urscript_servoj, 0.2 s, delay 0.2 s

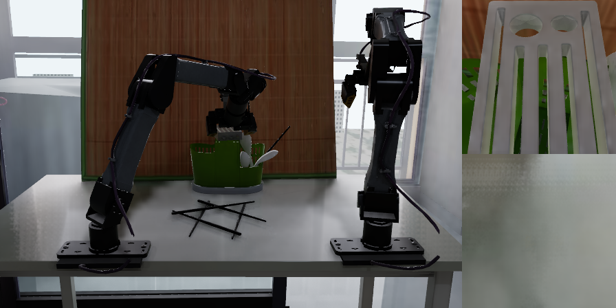R joints -13 77 97 -84 -7 -11, 272 -354 296, 44 2 -90, 0 -100 -2, 93. L joints -46 118 108 -49 -38 -46, 422 21 189, 72 14 -68, 19 -98 0, 92. Camera -950 37 483, 97 -1 -26, -2 -100 0
servoj([-0.2322, 1.3491, 1.6851, -1.4621, -0.1199, -0.1994]) # right
rq_move(0) # right
servoj([-0.7982, 2.0611, 1.8836, -0.8541, -0.6685, -0.8029]) # left
rq_move(3) # left

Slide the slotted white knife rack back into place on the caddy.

servoj([-0.7970, 2.0611, 1.8813, -0.8504, -0.6668, -0.8018]) # left
rq_move(8) # left
